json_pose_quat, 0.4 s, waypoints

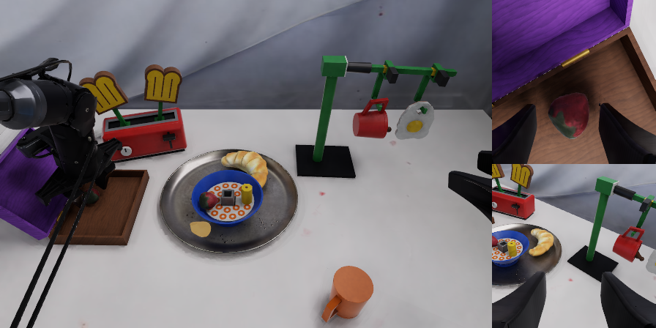R 265 -249 247, 82 47 -32, 53 -84 10, 41. L 443 295 34, 13 22 -97, 85 -52 -1, 47. Camera 17 -5 497, 73 0 -68, -1 -100 -1
{"right": {"position": [0.265, -0.249, 0.247], "rotation": [0.122, -0.774, -0.250, -0.569], "gripper": 0.041}, "left": {"position": [0.443, 0.295, 0.034], "rotation": [0.066, -0.866, -0.484, -0.109], "gripper": 0.047}}

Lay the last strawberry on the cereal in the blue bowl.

{"right": {"position": [0.265, -0.250, 0.247], "gripper": 0.042}, "left": {"position": [0.443, 0.297, 0.023], "rotation": [0.063, -0.864, -0.486, -0.111]}}
